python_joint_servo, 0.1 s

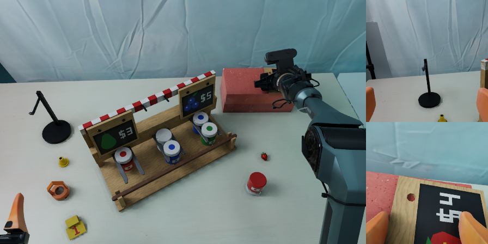R joints -7 134 -98 -25 8 15, 622 -384 115, 78 -16 -60, -5 -98 20, 71. L joints 0 0 0 5 4 2, 186 308 249, 100 5 2, 5 -99 -13, 100. Camera -13 -46 746, 59 -3 -80, -5 -100 0
right.servo_j([-0.131, 2.331, -1.708, -0.445, 0.144, 0.257])
right.gripper.move(0.071)
left.servo_j([0.005, 0.007, -0.001, 0.084, 0.074, 0.031])
left.gripper.move(0.100)

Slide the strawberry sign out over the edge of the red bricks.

right.servo_j([-0.156, 2.338, -1.719, -0.319, 0.136, 0.110])
right.gripper.move(0.070)
